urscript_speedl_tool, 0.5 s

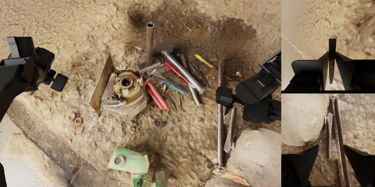R 322 526 153, -5 95 -30, -94 6 33, 65. L -383 532 329, -34 78 53, 82 52 -25, 13. Camera 592, -1 91 41, 100 1 0

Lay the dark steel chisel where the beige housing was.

speedl(in_tool([0.000, 0.000, 0.000, 0.00, 0.00, 0.00]), a=5) # right
rq_move(61) # right
speedl(in_tool([-0.006, 0.025, 0.037, 0.06, -0.12, -0.01]), a=5) # left
rq_move(255) # left
